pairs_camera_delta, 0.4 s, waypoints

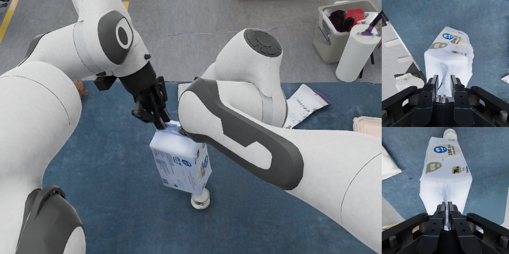R -12 3 878, -39 43 81, -31 77 -56, 4. L -68 -18 895, 37 73 58, 32 -68 66, 21. Camera 1068, 0 -56 -83

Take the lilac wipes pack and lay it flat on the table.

R: position x=+4 y=+3 z=-1 rotation rx=+2.0 ry=+0.4 rz=+1.5 grip=-4 | L: position x=+15 y=+10 z=-3 rotation rx=+0.4 ry=+2.6 rz=-0.8 grip=-21
